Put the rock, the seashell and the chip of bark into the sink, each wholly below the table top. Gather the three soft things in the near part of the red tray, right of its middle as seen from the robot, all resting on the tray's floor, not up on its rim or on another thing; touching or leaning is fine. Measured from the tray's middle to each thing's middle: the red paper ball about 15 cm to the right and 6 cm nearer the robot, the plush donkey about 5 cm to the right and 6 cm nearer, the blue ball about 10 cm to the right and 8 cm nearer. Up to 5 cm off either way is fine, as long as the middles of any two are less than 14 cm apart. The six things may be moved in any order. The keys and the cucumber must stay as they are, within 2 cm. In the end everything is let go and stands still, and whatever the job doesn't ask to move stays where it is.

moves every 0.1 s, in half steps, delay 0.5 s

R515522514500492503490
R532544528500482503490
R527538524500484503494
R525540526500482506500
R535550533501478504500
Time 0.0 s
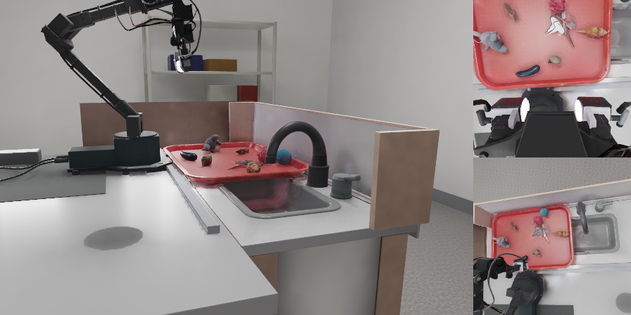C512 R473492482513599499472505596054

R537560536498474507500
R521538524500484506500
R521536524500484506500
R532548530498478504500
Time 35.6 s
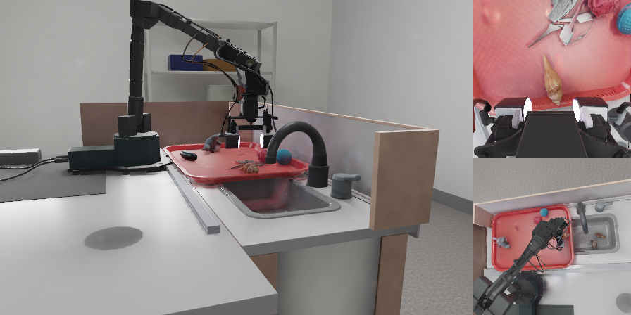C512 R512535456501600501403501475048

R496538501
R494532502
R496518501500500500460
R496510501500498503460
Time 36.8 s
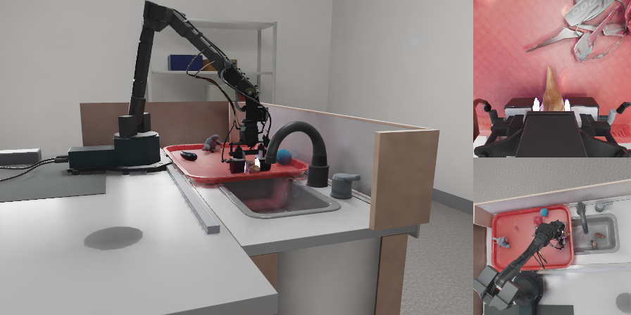C512 R512548458500600501408501460029

R488454465
R499484487
hold
hold
R480504480507514499490
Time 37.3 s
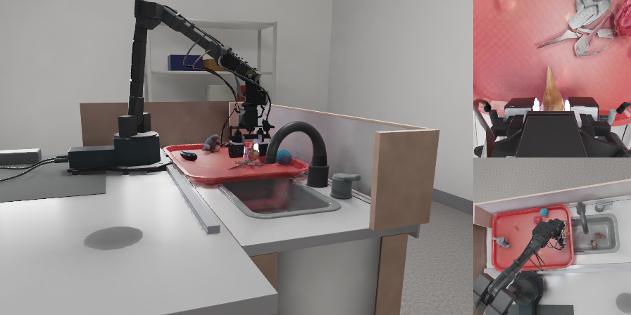C512 R510537455498600501409499458029

R460510458514528501490
R453514443516536500490
R448518444516536500490
R468512467510522499490
R478514463511522501490
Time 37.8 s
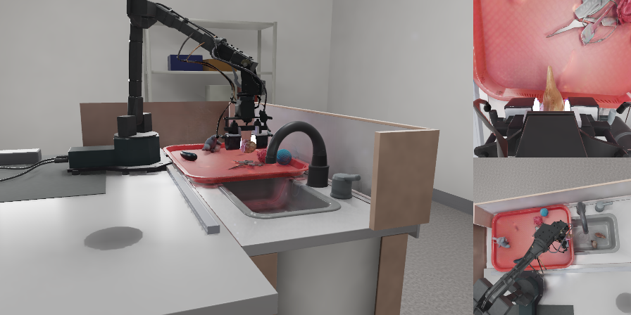C512 R509534451500600501408500460029

R481522451516530500490
R483518462511522501490
R504518456510522499490
R519524449516528500490
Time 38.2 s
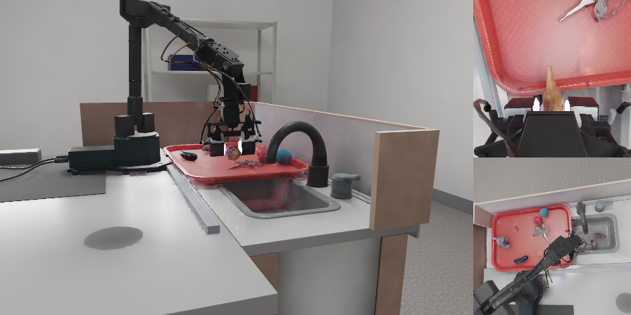C512 R501535441502600509402504481029

R513520460511522501490
R525522468510524502490
R546526468514532501490
R536522477510520499490
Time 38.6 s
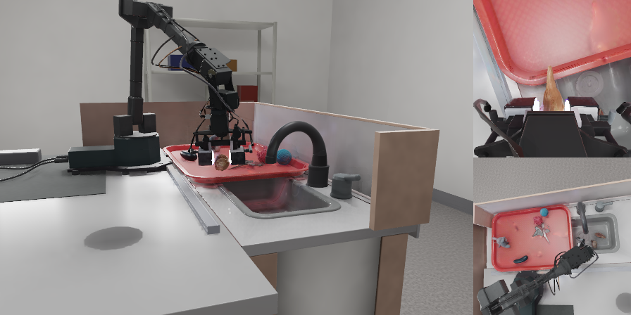C512 R498539433505598517400506497029

R537520491511520501490
R560520495516530500490
R544518493510520499490
R546520504511518501490
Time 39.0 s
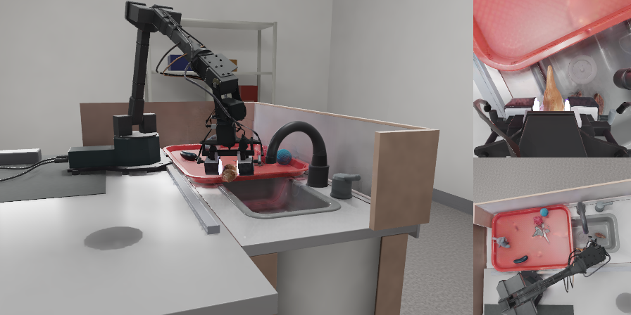C512 R504543424509597524402505517029

R560522511516530500490
R546518507510520499490
R527534516506510500490
R523544517504510499490
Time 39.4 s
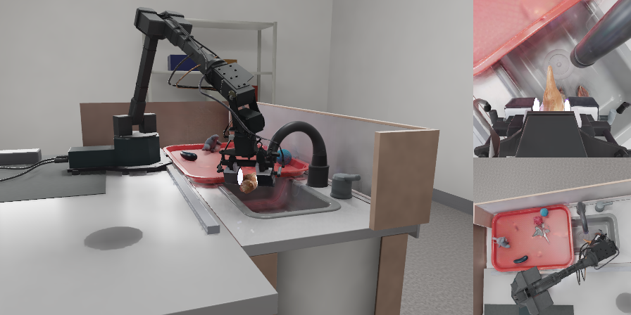C512 R512546422514595529405504532029

R521546518506508500490
R515530514504506502490
R509526511
R508526509
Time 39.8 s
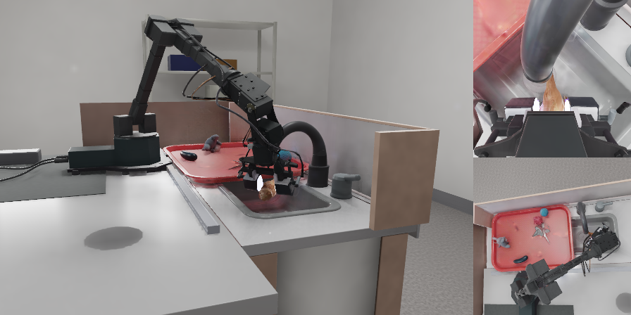C512 R520549423518593533410501544029

R505526512
R506522510
R505522509
R504520510
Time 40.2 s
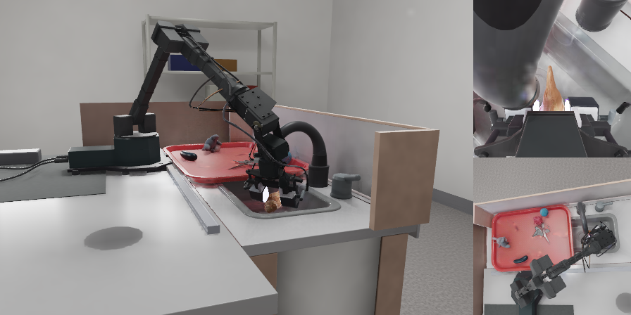C512 R523556426518592536412499547029

R502520509
R502520509
R501520510
R499514508501502502514
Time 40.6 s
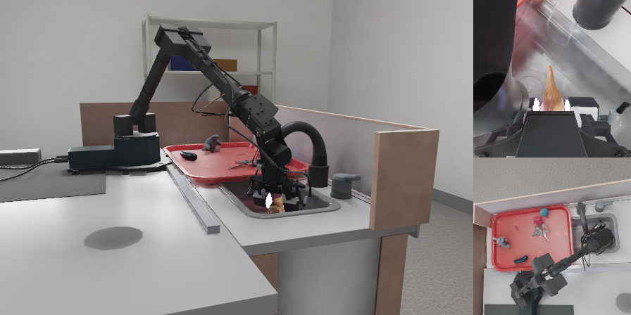C512 R525559427520592535412501548029

R500508506500502500512
R500506503502502499509
R501504504
R500504503
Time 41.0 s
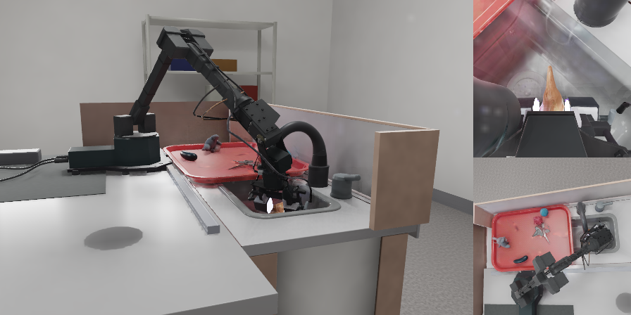C512 R526562428520592535413500549029

R500504503
R500506503
R500506503
R500504503
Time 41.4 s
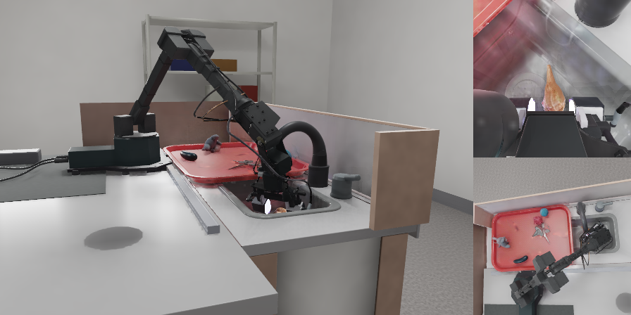C512 R526563428520592535413500549040

R500506503
R498506501
R500506503
R500504503
R498504504
R498504501
R498506504
R501506504
R497506503
R497506503
R500506503
R498506504
R498506501
R492466485
R485426468
R481410463498504501500
R479408460494510500500
R454428496495520504500
R435440523494530505500
R432458541494530508514
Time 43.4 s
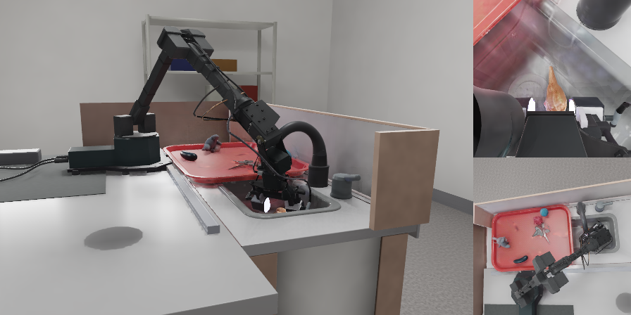C512 R524558428518591538412498547040

R442470543495526507514
R446476542494524505507
R467486523495514504500
R478490535497514503500
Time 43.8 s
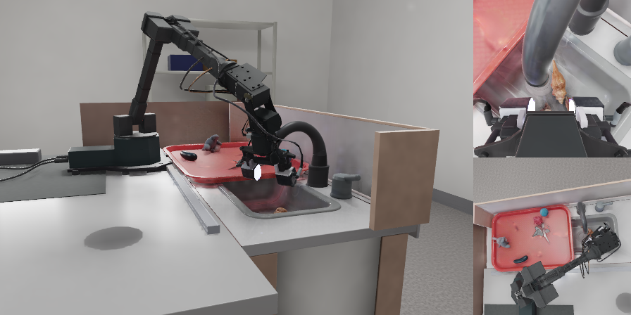C512 R518543425521592533417499556040

R477492555495522504500
R475490562494520505500
R494490563494520505500
R508494570494522505500
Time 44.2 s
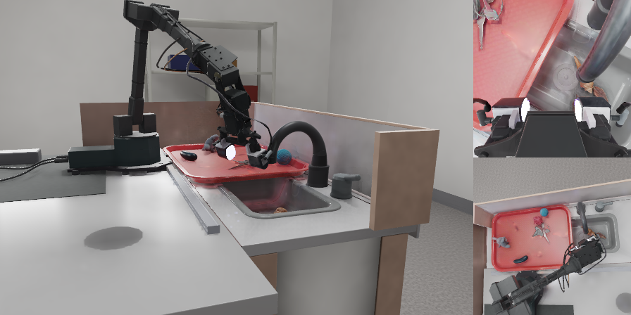C512 R506536433522594526428498570053

R515494569495520504500
R524496564495518504500
R536500559494520505500
R540500561494518505500
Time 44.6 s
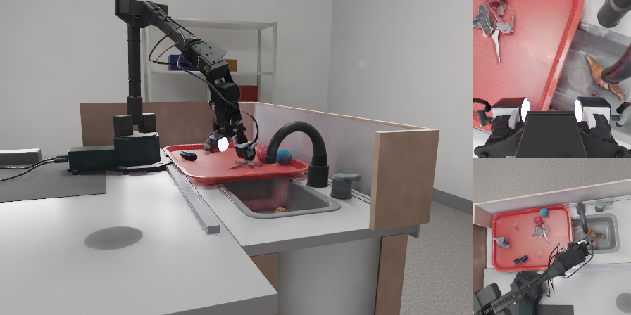C512 R503534443521596520440496580053

R527500537497510503500
R532500533497510500500
R543504542495522504500
R549502553495518504500
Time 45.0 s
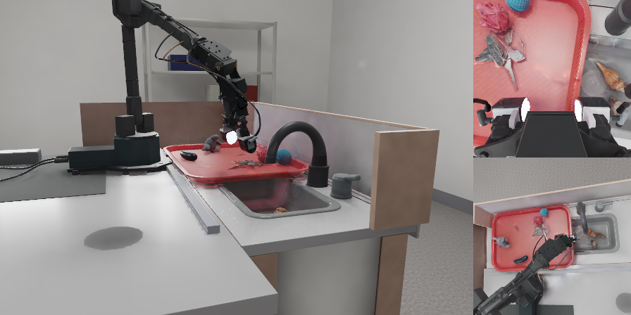C512 R506533456519597514456496590053

R534502536496508501500
R527504527
R527504524498504501500
R527502524
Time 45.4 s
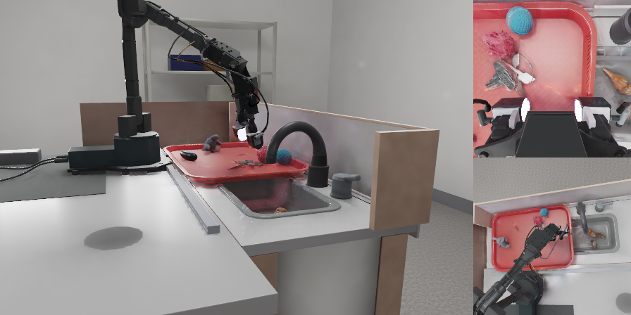C512 R514533466517598508470498595053

R521502521
R517502517
R515502514
R512504511
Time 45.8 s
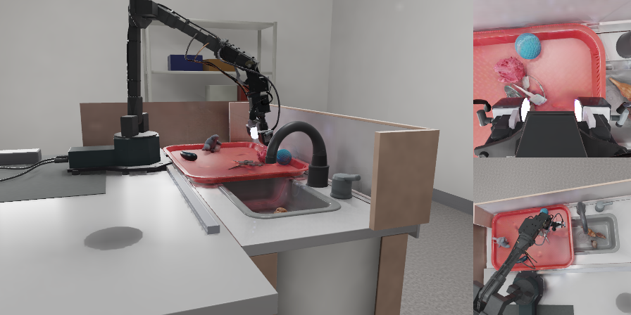C512 R519533472517598505474499597053

R512502511
R511504512498502501500
R511504512
R505504509
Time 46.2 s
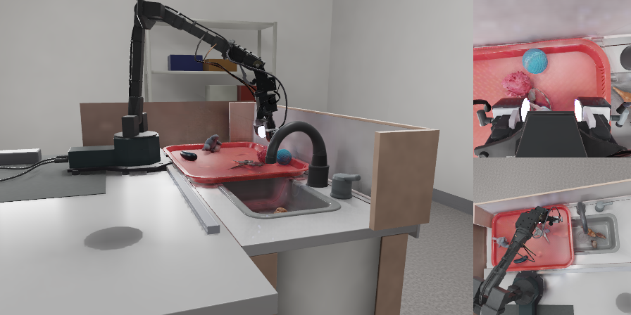C512 R524532476518598505475500597053

R503504503
hold
hold
R515510517
